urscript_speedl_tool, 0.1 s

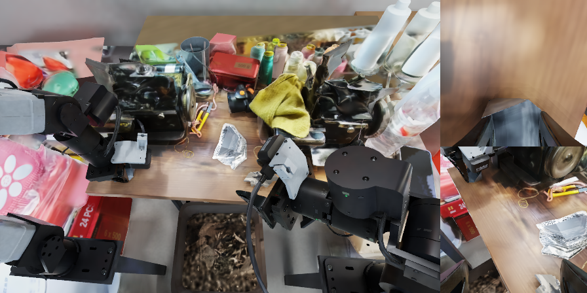R 47 375 156, -72 48 50, 56 0 83, 71. L -259 500 230, 12 99 -1, 11 -2 -99, 35. Camera 515, -3 86 52, 100 4 0

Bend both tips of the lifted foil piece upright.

speedl(in_tool([0.000, 0.000, 0.000, 0.00, 0.00, 0.00]), a=5) # right
rq_move(67) # right
speedl(in_tool([0.000, -0.005, 0.002, 0.00, 0.00, 0.00]), a=5) # left
rq_move(175) # left
